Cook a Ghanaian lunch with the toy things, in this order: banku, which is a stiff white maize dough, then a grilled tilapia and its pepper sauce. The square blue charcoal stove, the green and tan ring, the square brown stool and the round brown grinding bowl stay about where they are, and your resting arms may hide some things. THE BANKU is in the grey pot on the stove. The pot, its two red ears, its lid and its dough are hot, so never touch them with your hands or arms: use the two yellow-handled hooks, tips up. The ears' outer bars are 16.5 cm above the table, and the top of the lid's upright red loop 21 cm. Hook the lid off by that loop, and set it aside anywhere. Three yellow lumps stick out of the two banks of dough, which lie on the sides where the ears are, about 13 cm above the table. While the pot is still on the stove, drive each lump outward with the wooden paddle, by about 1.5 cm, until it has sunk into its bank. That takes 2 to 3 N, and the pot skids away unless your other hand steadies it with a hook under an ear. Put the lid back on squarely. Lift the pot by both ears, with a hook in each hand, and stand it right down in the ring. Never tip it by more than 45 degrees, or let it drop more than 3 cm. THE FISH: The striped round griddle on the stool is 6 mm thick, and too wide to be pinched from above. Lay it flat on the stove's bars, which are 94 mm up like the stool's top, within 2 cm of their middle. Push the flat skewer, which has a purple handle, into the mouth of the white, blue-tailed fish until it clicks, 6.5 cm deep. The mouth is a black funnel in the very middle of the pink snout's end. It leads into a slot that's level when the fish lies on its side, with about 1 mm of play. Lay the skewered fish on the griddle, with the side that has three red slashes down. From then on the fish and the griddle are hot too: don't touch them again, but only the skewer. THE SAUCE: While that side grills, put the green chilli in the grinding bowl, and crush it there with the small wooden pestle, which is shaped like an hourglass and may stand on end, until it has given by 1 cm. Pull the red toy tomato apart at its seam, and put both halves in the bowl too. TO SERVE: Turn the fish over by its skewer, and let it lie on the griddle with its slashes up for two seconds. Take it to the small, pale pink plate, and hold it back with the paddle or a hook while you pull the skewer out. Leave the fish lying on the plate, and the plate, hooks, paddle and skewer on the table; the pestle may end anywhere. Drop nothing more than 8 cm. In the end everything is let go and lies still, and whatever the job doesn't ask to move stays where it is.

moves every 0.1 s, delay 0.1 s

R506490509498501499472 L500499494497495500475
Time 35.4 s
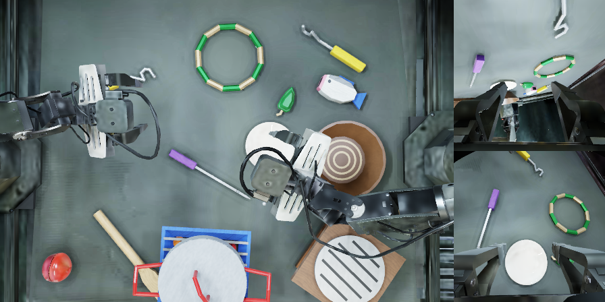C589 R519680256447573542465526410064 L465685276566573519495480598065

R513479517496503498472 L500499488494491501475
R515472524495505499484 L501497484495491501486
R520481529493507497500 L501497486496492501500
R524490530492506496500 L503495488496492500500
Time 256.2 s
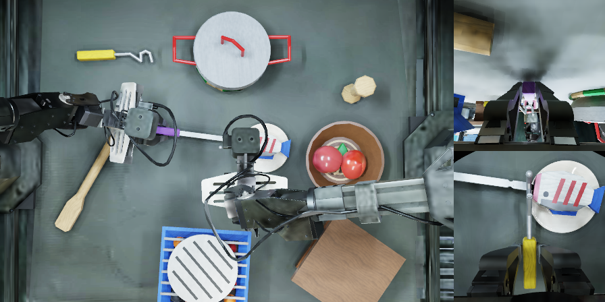C589 R511705240499598519400500497017 L472708266569571488516501599015

R504501500 L495497503
R504501500 L498497503
R504501500 L500497504
R504501500 L501497504
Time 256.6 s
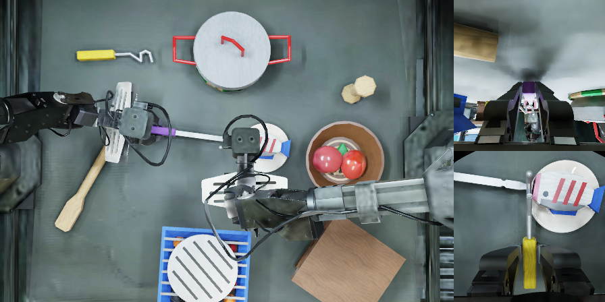C589 R512705240500598519400500497017 L470708266569571488516501599015

R502500500 L501496504
L501497503
L501497503
L501497503
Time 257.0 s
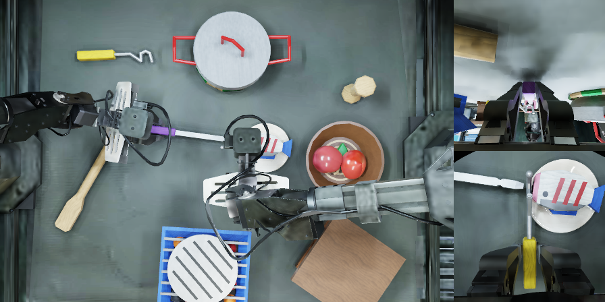C589 R512706240500598519400501497017 L470708266569571488516501599015

L501497503
L501497503
L501497503
L502497503
L501497502
L501498502
L501498502
L501498502
L501498502
L501498502
L501498502
L501498502
L501498502
L501498502
R494495502 L489495509501499502490
R489490503500501500490 L477492516501499504490
R482496501 L476495518502499504490
R477504499 L479500515502500504490
R478513499 L483508509501501504490
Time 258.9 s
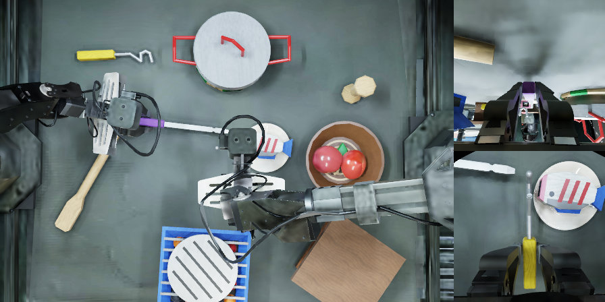C589 R508703240500598519400500498017 L463706271566574489515501599015

R479515499 L483512508500500504490
R489520500 L489509506
R497523502500500498490 L494506503
R500517502 L499503501
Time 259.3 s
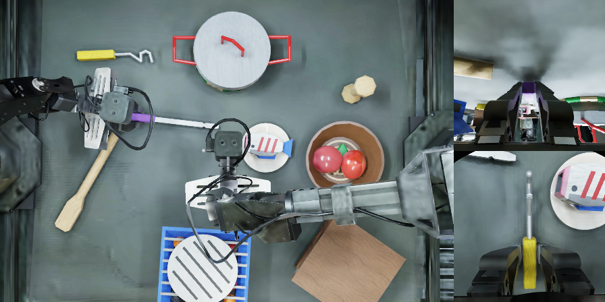C589 R504708239500598519400501497017 L459708273564576490514501599015

R501512502 L501501501501501500490
R500507501501500499490 L502500501501501500521
R498504500 L501501501500500500521
R498503500500500500522 L502500501500500500517
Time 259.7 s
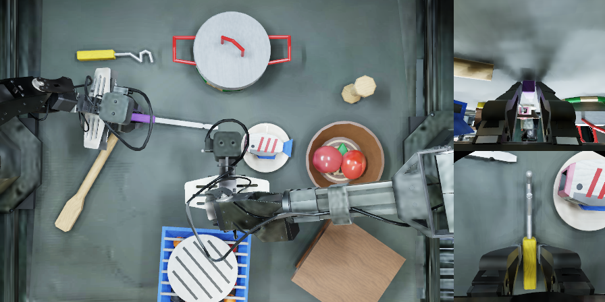C589 R504709239500598519400501497017 L459708273564576490515501599026

R498504500500500500522
R498504501500500500518
R499504501 L501500502
R499505501 L502500501
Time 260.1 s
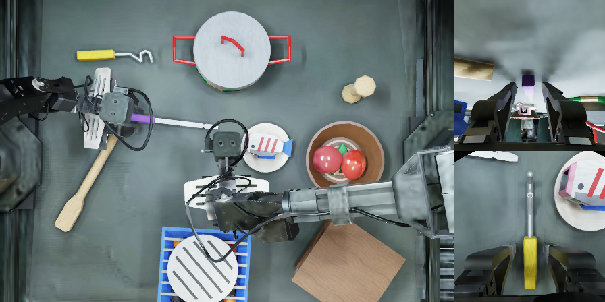C589 R503709239500598519400500497038 L459708272564576490515501599035

R499504501 L501501501
R499504501
R499504501 L502500502
R499504501 L502500502
R499504501
R499504501 L502500502
R500505501 L501485504
R499505501 L499471506501499499500
R499503501 L501467508503500497500
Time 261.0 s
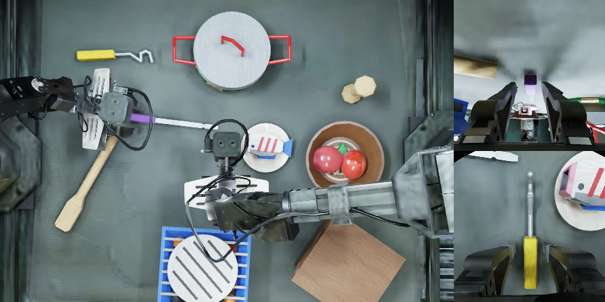C589 R503709239500598519400500497038 L458705272563576489514503599035

R498486502 L498464508504501497500
R497469502 L495460506503501499500
R496465502 L497470506503501499500
R495471502 L500485506503501499500
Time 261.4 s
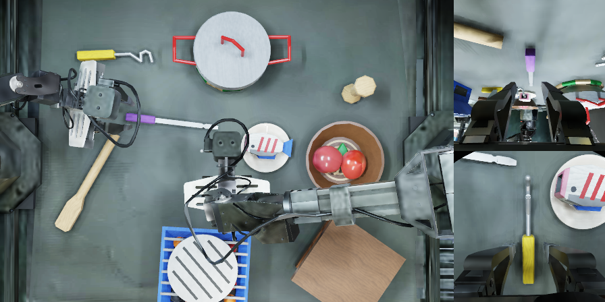C589 R504704239502598519400502497038 L457695273564576489514502599035

R495480501 L502495506
R495484502 L504495506
R495485502 L504495506
R495486502 L504496506
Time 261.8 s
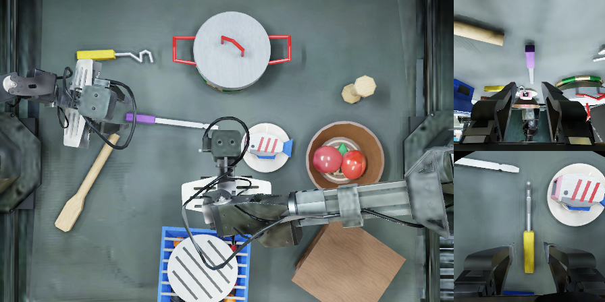C589 R504699239502598519400502497038 L456693273564576489516501599035

R495486501 L505495507
R496487502 L504496506
R496489502 L504496506
R495492501 L504495506
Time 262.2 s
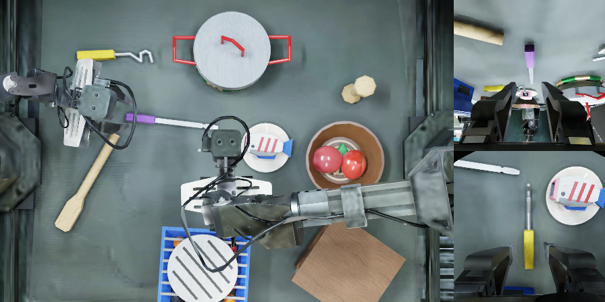C589 R504695239502598519400502497038 L456693273564576489516501599035

R495494501 L504496506
R495495501 L504496506
R495495502 L504495506
R495495501 L504496506
R495495502 L504496506
R495495502 L504495506
R496496502 L504496505
R496496501 L505495506
R496495501 L504496506
R496495502 L504496506
R495495502 L504495506
R496497502 L504496505
R495496501 L505496505
R496496502 L504496505
R496496501 L504496505
R496496502 L504496505
R495495501 L504496505
R496495502 L504496505
R495496502 L505496505
R495495502 L504496505
R495495501 L504496505
R496496502 L504496504
R496496502 L504496506
R497497502 L504496505
R497497501 L505495505
R496497501 L504496505
R497497502 L504496505
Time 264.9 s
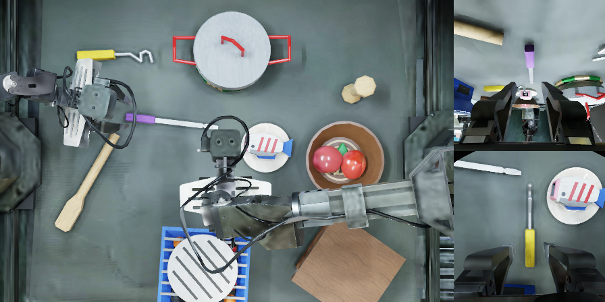C589 R503694239501598519400501497038 L456693273564576489515501599035

R499498502 L504496505
R499499502 L504496505
R499500502 L504496505
R499500502 L504496505
R499499502 L504496505
R499499502 L504496506
L504496505
L504496505
L504496505
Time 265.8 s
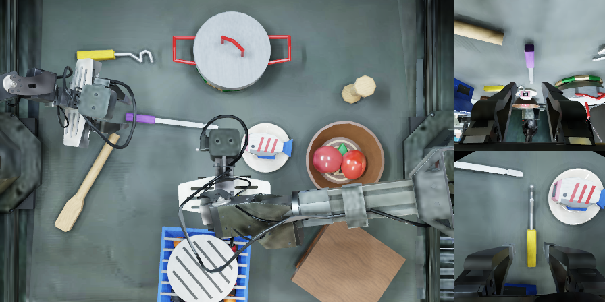C589 R503694239500598519400501497038 L456693273564576489515501599035

L505496505
L504496505
L504496505
L504496505
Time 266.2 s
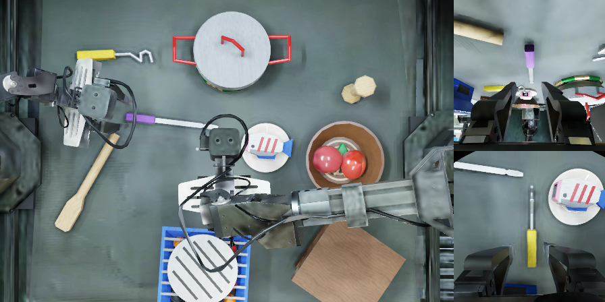C589 R503694239500598519400501497038 L456693273564576489515501599035

L504496505
L504496505
L504496505
L504496505
